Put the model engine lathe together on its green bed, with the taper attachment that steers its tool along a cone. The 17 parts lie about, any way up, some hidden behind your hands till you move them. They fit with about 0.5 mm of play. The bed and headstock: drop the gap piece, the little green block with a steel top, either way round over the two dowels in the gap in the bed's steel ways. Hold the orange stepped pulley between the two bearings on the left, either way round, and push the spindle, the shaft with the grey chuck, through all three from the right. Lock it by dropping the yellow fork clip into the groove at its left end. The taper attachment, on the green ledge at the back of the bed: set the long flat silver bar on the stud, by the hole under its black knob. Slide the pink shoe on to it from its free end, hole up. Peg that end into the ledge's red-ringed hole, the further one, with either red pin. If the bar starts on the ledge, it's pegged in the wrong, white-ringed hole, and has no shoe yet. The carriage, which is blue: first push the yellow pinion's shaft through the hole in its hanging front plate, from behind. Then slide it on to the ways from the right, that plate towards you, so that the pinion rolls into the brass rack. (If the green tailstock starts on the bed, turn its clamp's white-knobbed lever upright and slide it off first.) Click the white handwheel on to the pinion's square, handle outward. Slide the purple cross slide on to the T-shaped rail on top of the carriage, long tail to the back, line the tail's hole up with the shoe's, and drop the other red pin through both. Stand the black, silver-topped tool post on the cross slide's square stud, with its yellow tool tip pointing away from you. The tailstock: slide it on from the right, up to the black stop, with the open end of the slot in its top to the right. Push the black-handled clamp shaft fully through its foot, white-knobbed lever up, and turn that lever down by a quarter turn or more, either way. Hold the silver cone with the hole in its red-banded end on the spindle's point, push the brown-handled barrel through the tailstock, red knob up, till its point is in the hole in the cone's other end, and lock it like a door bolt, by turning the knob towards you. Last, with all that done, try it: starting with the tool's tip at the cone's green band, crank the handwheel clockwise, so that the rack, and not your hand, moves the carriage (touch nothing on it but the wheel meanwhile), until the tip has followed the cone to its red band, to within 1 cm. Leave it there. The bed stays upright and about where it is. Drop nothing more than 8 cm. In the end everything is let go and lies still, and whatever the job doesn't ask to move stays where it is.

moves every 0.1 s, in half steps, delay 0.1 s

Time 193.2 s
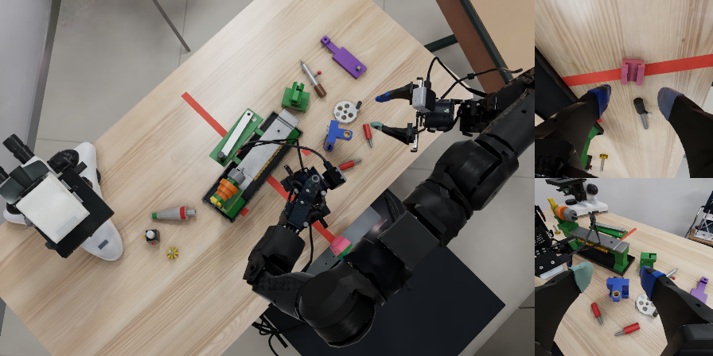C576 R554797363404523514515502599053e618732349 L517840321499600500552501414052e496776273

L500526500
L501522498
L501520498e517510495
L501518498e518512494
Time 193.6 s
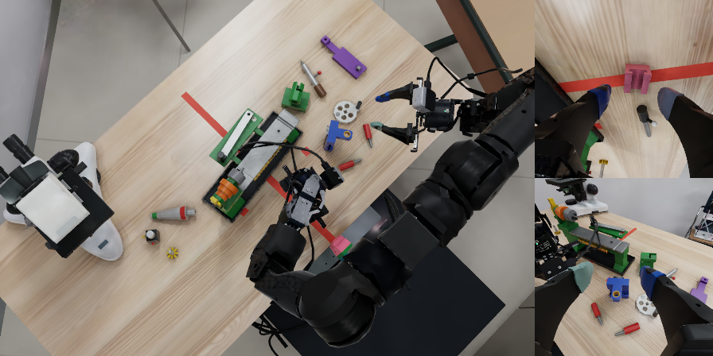C576 R554797363404523514515502599053e618732349 L516845322498600500551501414052e498777274

L504512498
L502508501
L500512503
L500514500
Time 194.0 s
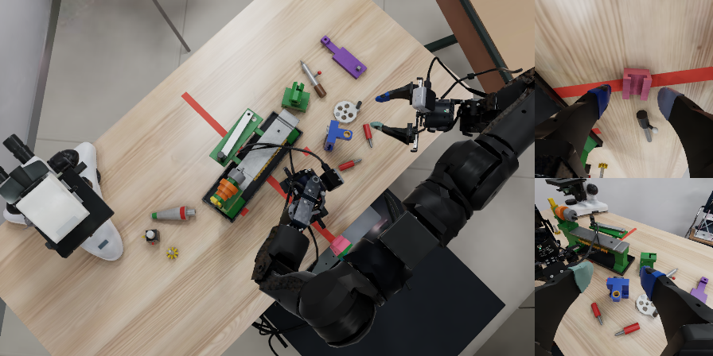C576 R554797363404523514515502599053e618732349 L517847322499600500552501414052e500778273

L500512500
L501508498500500500466
L503502500500500500466
L503500500500500500478
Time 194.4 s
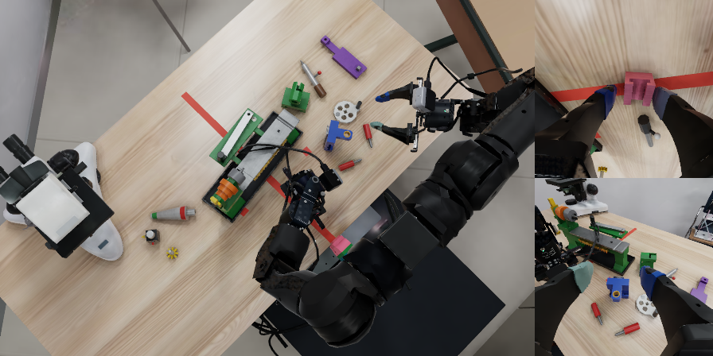C576 R554797363404523514515502599053e618732349 L516849322499600500552501414028e501778274

L503500500500500500490
L503500500501500498490
L503500500501500498491
hold
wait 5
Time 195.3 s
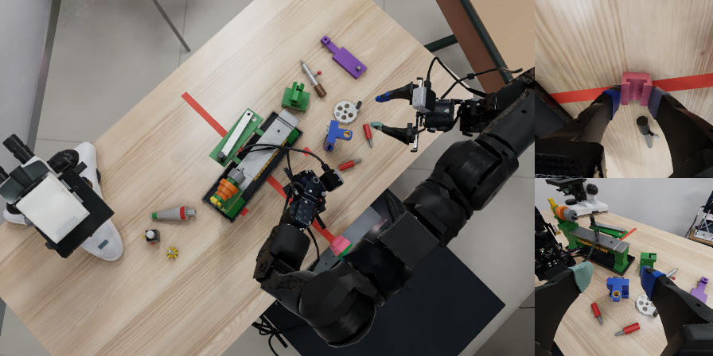C576 R554797363404523514515502599053e618732349 L517849322499600500552501414028e501778273

hold
R503508528499500494500 L499480502503500500490
R506516556497500488500 L497460503505498497490
R506516569502502488500 L496456505505498497490
R476490545501502483500 L490462510515496491490
R450470521497502475500 L487466516523494485490
